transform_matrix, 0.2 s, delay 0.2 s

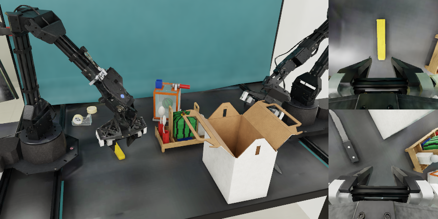R -53 -231 81, -20 52 -83, 48 79 38, 43. L -33 228 55, 36 8 -93, 24 -97 1, 45. Camera -811 277 627, 84 -21 -49, -24 -97 0
right matrix: -0.853 0.481 -0.201 -0.053 0.321 0.789 0.524 -0.231 0.411 0.383 -0.828 0.081; gripper: 0.043
left matrix: 0.902 0.238 0.360 -0.033 0.223 -0.971 0.081 0.228 0.369 0.007 -0.929 0.055; gripper: 0.045

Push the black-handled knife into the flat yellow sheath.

right matrix: -0.888 0.307 -0.342 -0.071 0.208 0.932 0.296 -0.254 0.410 0.192 -0.892 0.069; gripper: 0.045
left gripper: 0.046
